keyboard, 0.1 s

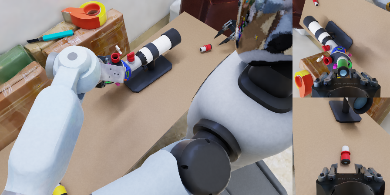R 378 902 887, -70 68 -21, -40 -14 90, 45. L -132 628 471, 3 81 58, -16 58 -80, 30. Camera 1415, 0 86 51, 100 0 0

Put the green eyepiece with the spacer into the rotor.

L> a9 f4 s4 q4 l1 x30
